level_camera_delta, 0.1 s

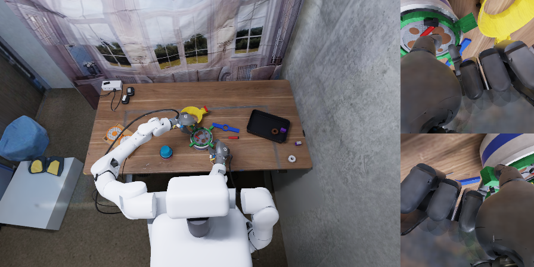R 59 1245 558, -40 82 42, -71 1 -70, 13, tips -45 -155 228, -45 -176 229, -17 -148 130, 6 -146 128, 25 -145 122. L -54 1200 637, 6 100 6, 55 -9 83, 14, tips -74 153 216, -76 176 217, -37 148 124, -17 150 123, 3 155 118. Camera 1335, -1 89 46, 100 1 0

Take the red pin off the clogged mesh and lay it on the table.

R500500500500500500487t500500500i500500500r500500500 L513507492502509508499m500500500r500500500
